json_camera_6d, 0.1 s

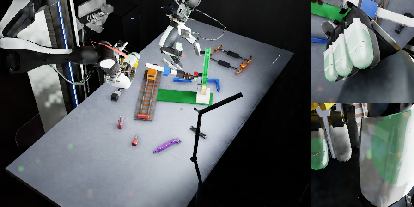R -79 -157 1393, 75 -33 57, 22 -69 -69, 45, tips 33 107 74, 35 38 80, 22 75 8, 38 73 -4, 53 71 -16. L 134 -174 1439, 62 65 44, -78 54 31, 66, tips 23 -118 81, 24 -27 85, 19 -74 16, 36 -73 4, 52 -73 -7. Camera 1044, 0 -71 -70
{"right": {"position": [-0.079, -0.157, 1.393], "rotation": [-0.622, -0.644, 0.446, 0.217, -0.689, -0.692], "gripper": 0.045, "thumb": [0.033, 0.107, 0.074], "index": [0.035, 0.038, 0.080], "middle": [0.022, 0.075, 0.008], "ring": [0.038, 0.073, -0.004], "little": [0.053, 0.071, -0.016]}, "left": {"position": [0.134, -0.174, 1.439], "rotation": [0.031, 0.536, -0.844, -0.781, 0.540, 0.314], "gripper": 0.066, "thumb": [0.023, -0.118, 0.081], "index": [0.024, -0.027, 0.085], "middle": [0.019, -0.074, 0.016], "ring": [0.036, -0.073, 0.004], "little": [0.052, -0.073, -0.007]}}

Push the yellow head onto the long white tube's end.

{"right": {"position": [-0.069, -0.158, 1.395], "rotation": [-0.610, -0.665, 0.431, 0.234, -0.671, -0.704], "gripper": 0.028, "thumb": [0.033, 0.107, 0.074], "index": [0.035, 0.038, 0.080], "middle": [0.022, 0.075, 0.008], "ring": [0.038, 0.073, -0.004], "little": [0.053, 0.071, -0.016]}, "left": {"position": [0.134, -0.174, 1.439], "rotation": [0.031, 0.535, -0.844, -0.782, 0.539, 0.313], "gripper": 0.072, "thumb": [0.023, -0.118, 0.081], "index": [0.024, -0.027, 0.084], "middle": [0.019, -0.074, 0.016], "ring": [0.036, -0.073, 0.004], "little": [0.052, -0.073, -0.007]}}
